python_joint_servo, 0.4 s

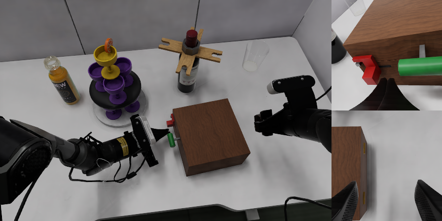R joints 9 66 -37 -8 34 9, 278 -278 178, 57 6 -82, 10 -99 0, 59. L joints -34 124 -45 34 -54 13, 326 -28 48, 41 -81 -41, -90 -30 -30, 0. Camera 17 1 694, 51 -5 -86, -10 -99 0
right.servo_j([0.160, 1.150, -0.649, -0.131, 0.600, 0.151])
right.gripper.move(0.059)
left.servo_j([-0.597, 2.168, -0.790, 0.599, -0.950, 0.229])
left.gripper.move(0.000)

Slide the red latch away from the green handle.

right.gripper.move(0.060)
left.servo_j([-0.599, 2.153, -0.769, 0.586, -0.963, 0.252])
